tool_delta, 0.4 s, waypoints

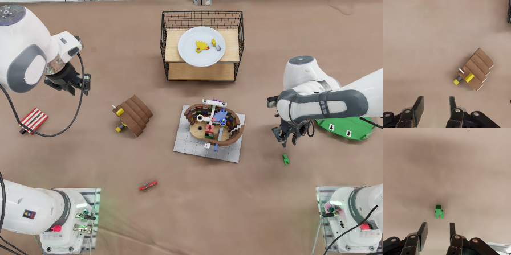R 340 982 271, 16 87 -46, 96 -4 26, 33. L -390 785 397, -1 100 0, 100 1 2, 36. Camera 1065, -3 95 32, 100 3 0

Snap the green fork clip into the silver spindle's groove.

R505495500505499499501 L500500500
